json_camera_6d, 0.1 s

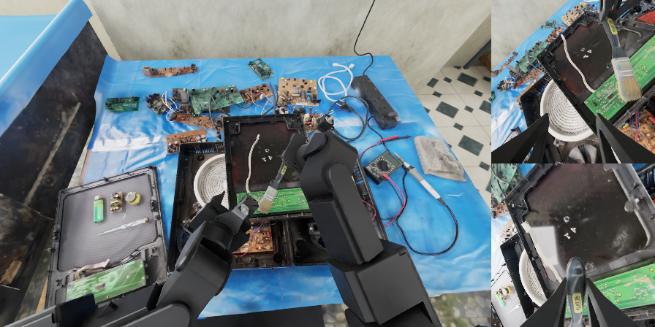R 111 -9 555, -26 6 96, 83 52 20, 20. L -32 87 482, 20 -45 87, 77 62 14, 50. Base. Camera 673, 0 -50 -87
{"right": {"position": [0.111, -0.009, 0.555], "rotation": [0.485, -0.855, 0.184, 0.834, 0.515, 0.197], "gripper": 0.020}, "left": {"position": [-0.032, 0.087, 0.482], "rotation": [0.605, -0.641, -0.472, 0.770, 0.622, 0.143], "gripper": 0.050}, "base": [0.000, 0.000, 0.000]}

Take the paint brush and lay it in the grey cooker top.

{"right": {"position": [0.111, -0.009, 0.555], "rotation": [0.485, -0.855, 0.184, 0.834, 0.515, 0.197], "gripper": 0.000}, "left": {"position": [0.019, 0.091, 0.485], "rotation": [0.544, -0.648, -0.533, 0.820, 0.546, 0.173], "gripper": 0.052}, "base": [0.000, 0.000, 0.000]}
